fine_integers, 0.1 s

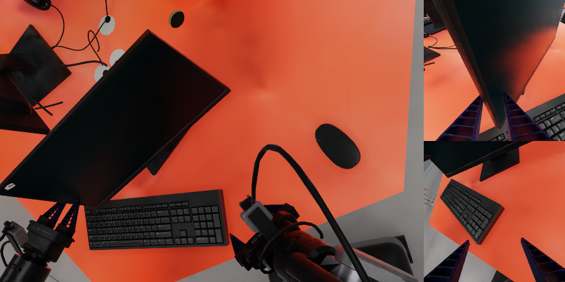R 198 8 106, 46 69 -56, 51 -72 -47, 83. L 346 408 173, 79 -46 -40, -50 -87 2, 33. Camera 233 -282 862, 18 39 -90, -24 -88 -42
19809,751,10629,-22670,-4316,-8525,8301,34584,40835,17298,23351,-6066,15136,3259

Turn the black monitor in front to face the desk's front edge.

19931,5218,9799,-22662,-3458,-6444,8412,37550,42925,18063,22931,-6630,15266,0
